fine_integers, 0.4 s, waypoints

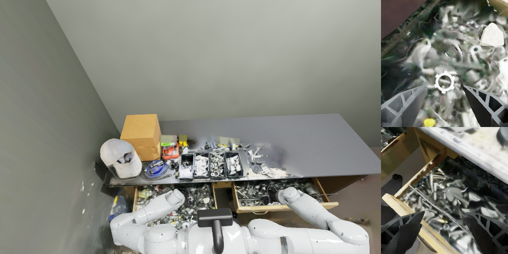R 290 -412 158, 39 31 -87, 62 -78 0, 63. L 322 104 47, 26 -33 -91, -78 -62 0, 53. Camera -76 76 1334, 65 -1 -76, -4 -100 -2
28997,-41164,15789,-27253,-9474,-7260,6267,32176,10415,4654,26065,-12631,5790,5279

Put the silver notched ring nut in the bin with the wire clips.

28995,-41180,15774,-27264,-9472,-7283,6288,32804,9577,2180,26065,-12636,5762,5114
